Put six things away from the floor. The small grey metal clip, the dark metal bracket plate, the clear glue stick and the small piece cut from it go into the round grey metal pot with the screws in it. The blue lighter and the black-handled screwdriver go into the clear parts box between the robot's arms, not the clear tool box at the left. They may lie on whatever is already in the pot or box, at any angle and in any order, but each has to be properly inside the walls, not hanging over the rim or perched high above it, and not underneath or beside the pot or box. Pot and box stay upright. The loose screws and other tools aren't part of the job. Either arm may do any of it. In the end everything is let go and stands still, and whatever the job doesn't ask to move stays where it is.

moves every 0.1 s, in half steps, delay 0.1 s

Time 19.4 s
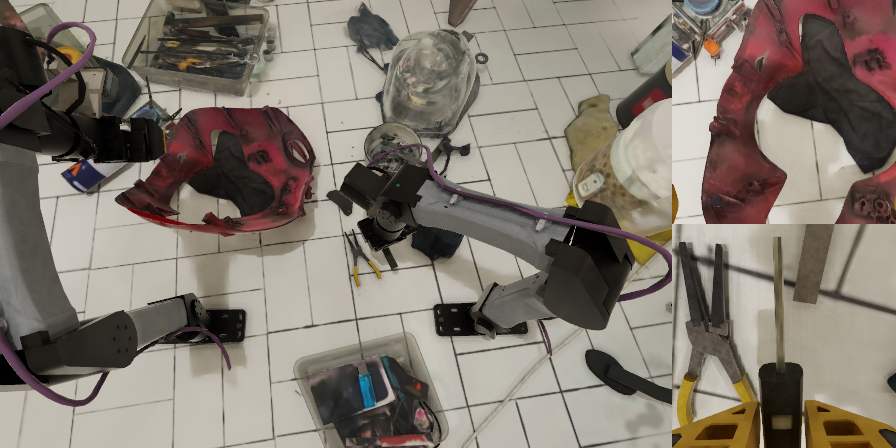C571 R522682304493600501591506542015 L414620327497588548600501505093

R502500497
R501494498
R501492498
R504492497
R504494497
R504492497
R502492497
R502492497
R502492497
R504492497
R504492497
R493474471
R486454444502496501490
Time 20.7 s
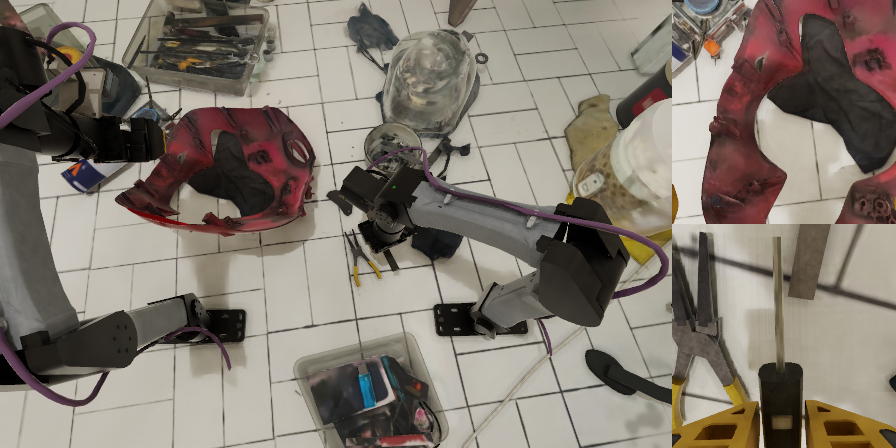C571 R522684304495600500591505542015 L414620327497588548600501505093

R472426399502490501490
R464398368501486503490
R461398349501486503490
R466414341500486500490
R474446334498488495490
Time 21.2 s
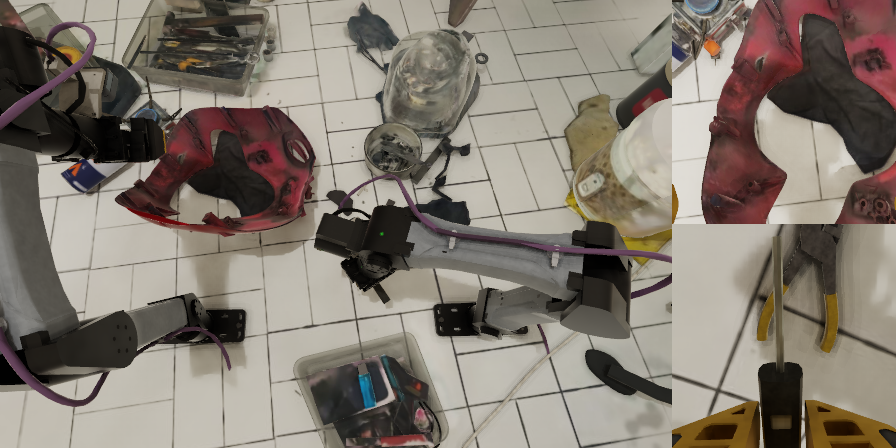C571 R511674281493600500582506557015 L414620327497588548600501505093

R474464334498488495490
R469480335499490493490
R464488340501490494490
R464496349500494496490
R463504358501496498490
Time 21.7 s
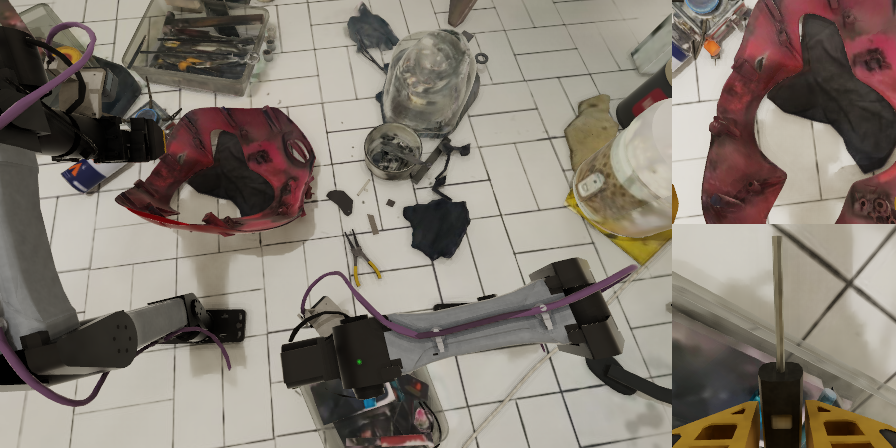C571 R501670243494600498569505572015 L414620327497588548600501505093

R475536394502500497490
R481564423
R488568461500508500490
R489562482500508504490
R492552493499506506490
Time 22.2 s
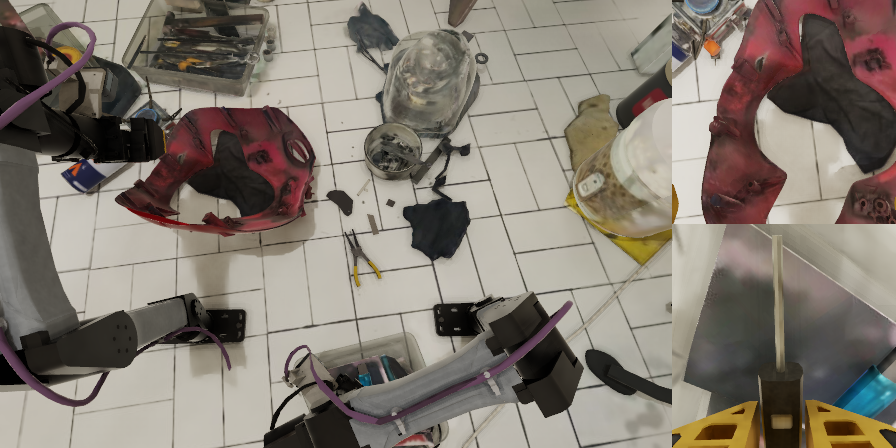C571 R497683224498600499567502574015 L414620327497588548600501505093

R492546493499504506490
R492530493499504506490
R492514493
R494502494
R496500495
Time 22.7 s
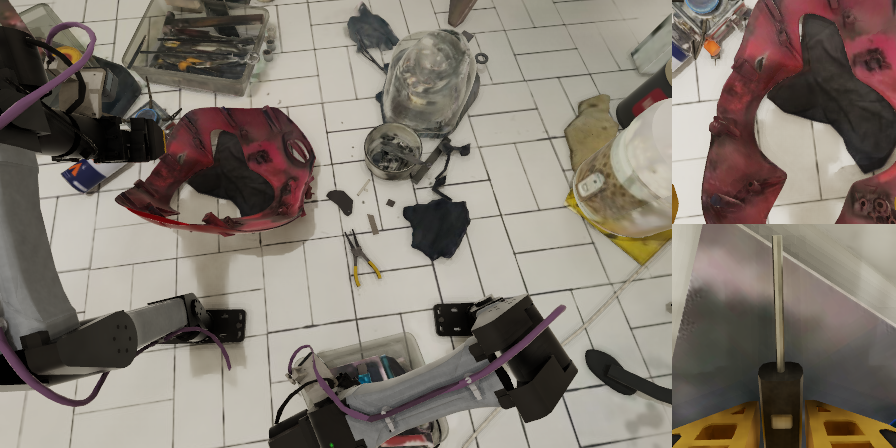C571 R497689224497600499568503574015 L414620327497588548600501505093

R496500495
R497500496
hold
hold
hold
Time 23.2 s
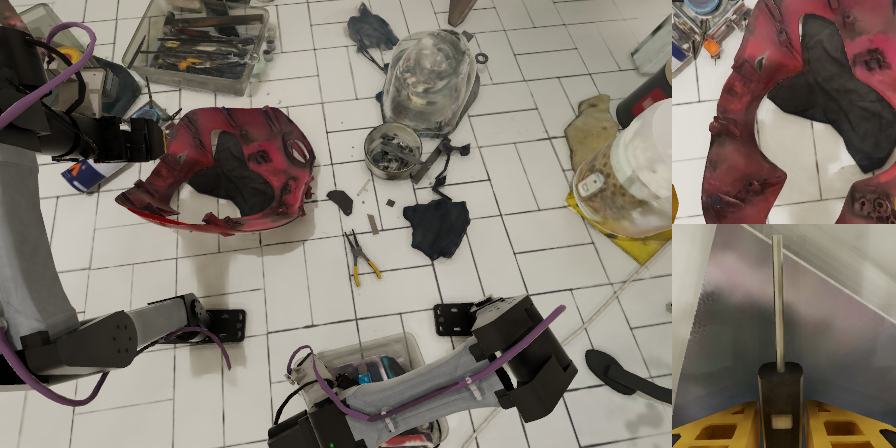C571 R496689224495600498568505573015 L414620327497588548600501505093

R503500499501500498514
R503500499501500498512
R503500499501500498510
R509500505
R509500505
R509500505
R509466505
R508432507
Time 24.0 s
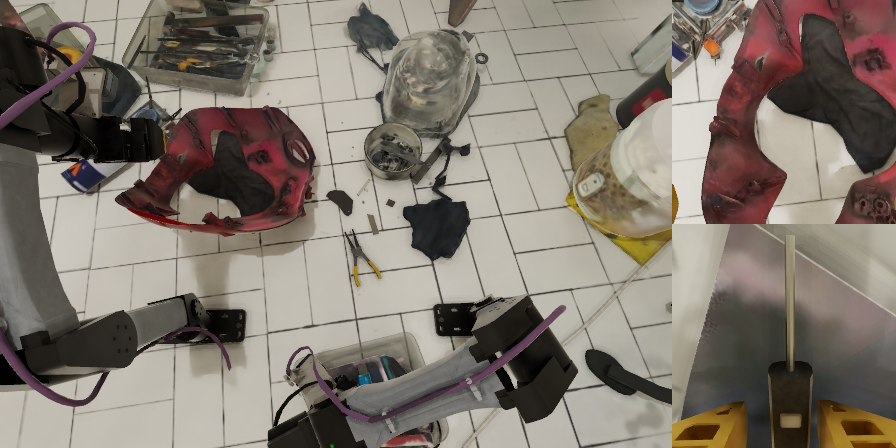C571 R495689223494600497568506573026 L414620327497588548600501505093

R510388531504508497500
R512356557504514497500
R528376614506528497500
R537402663508542498500
R546440691512552495500
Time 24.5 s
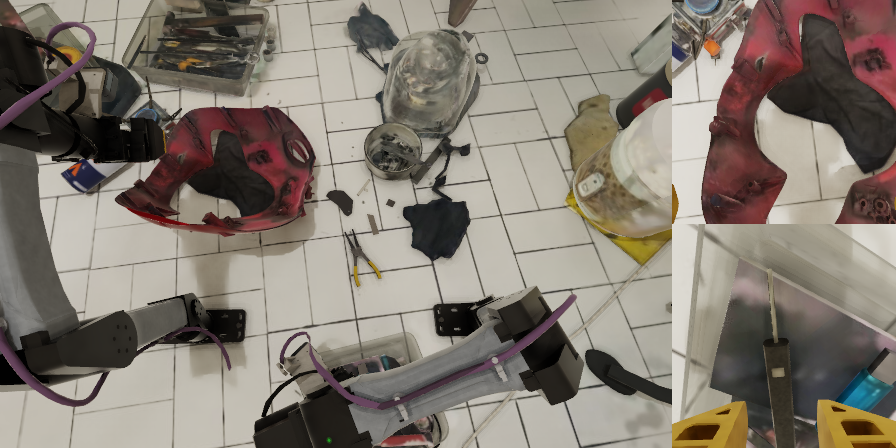C571 R494673231494600498575506566026 L414620327497588548600501505093

R550468696516554493500
R549482690517556494500
R544484688518558496500
R542478687520562502500
R540476686520564505500
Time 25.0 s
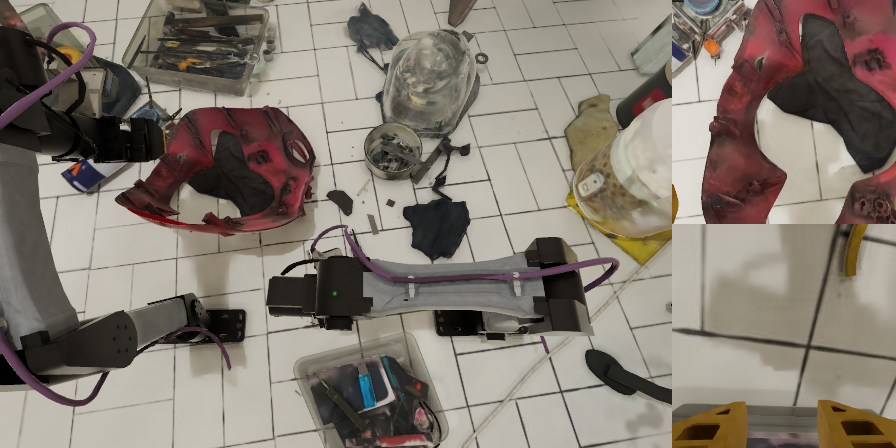C571 R500670272498600505596501529026 L414620327497588548600501505093

R538476685522566506500
R531476685523566508500
R520476688524566511500
R511480692524564511500
R511492692522560510500
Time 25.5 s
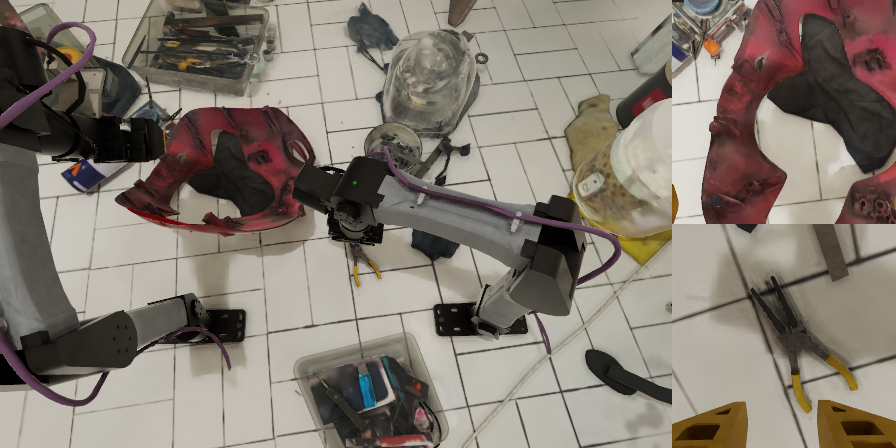C571 R509668310500599514598502482026 L414620327497588548600501505093

R515498690522556510500
R513540656520548509500
R511578628519542506500
R504594578516528504500
R499596547514518503500
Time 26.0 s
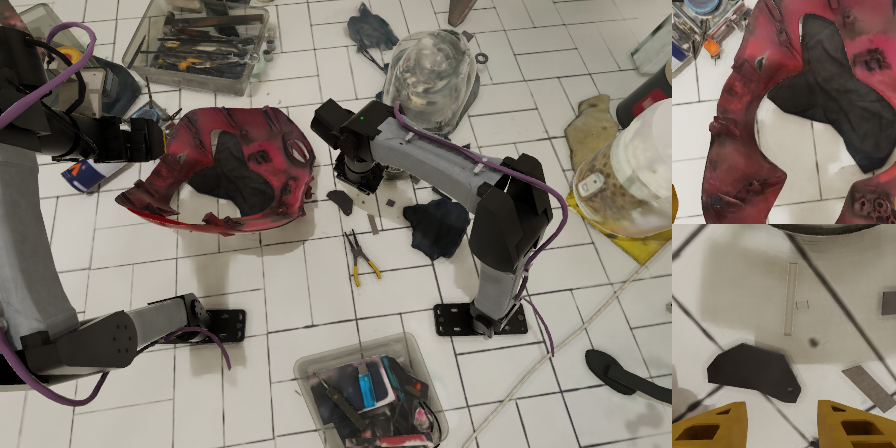C571 R514677341502598521586509450026 L414620327497588548600501505093

R497556530514510503500
R494516531513506505500
R494494531514504503500
R500490525511504501500
R503492520510502499500
